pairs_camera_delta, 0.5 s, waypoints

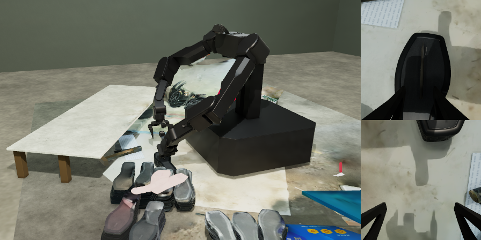R -119 98 2033, 4 98 21, -96 9 -25, 98. L -93 200 1851, -26 56 79, 90 -15 41, 39. Camera 891, 0 -94 -34

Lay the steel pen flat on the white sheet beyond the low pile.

R: position x=+0 y=+0 z=+0 rotation rx=+0.0 ry=+0.1 rz=+0.0 grip=+2 | L: position x=+2 y=+2 z=+5 rotation rx=-0.9 ry=+1.3 rz=+0.0 grip=+1
